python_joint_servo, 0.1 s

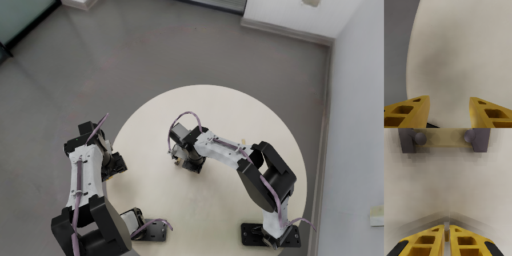R joints 48 115 78 -53 0 -21, 239 38 15, -1 -1 -100, 93 -36 -1, 3. L joints 27 76 51 -66 0 -3, 179 323 85, -1 -1 -100, 51 -86 0, 34. Camera -22 43 835, 46 2 -89, 4 -100 0
right.servo_j([0.838, 2.013, 1.354, -0.933, 0.008, -0.358])
right.gripper.move(0.003)
left.servo_j([0.477, 1.330, 0.893, -1.152, 0.007, -0.061])
left.gripper.move(0.034)

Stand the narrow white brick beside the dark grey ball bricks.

right.servo_j([0.838, 2.016, 1.349, -0.929, 0.013, -0.356])
right.gripper.move(0.000)
